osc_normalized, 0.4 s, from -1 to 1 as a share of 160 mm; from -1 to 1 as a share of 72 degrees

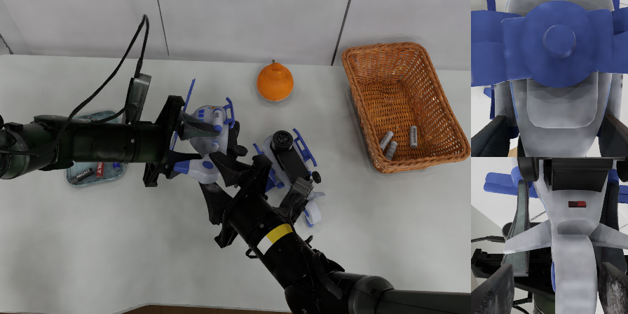R 285 53 225, 75 65 -13, -41 30 -86, 45. L 346 75 193, 29 -84 -46, 43 -32 84, 55. Camera 16 0 761, 48 4 -88, 7 -100 0

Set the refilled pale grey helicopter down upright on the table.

[-0.065, -0.052, 0.011, -0.002, 0.003, 0.001, 0.09, -0.002, 0.000, -0.005, 0.000, 0.000, 0.000, 0.72]
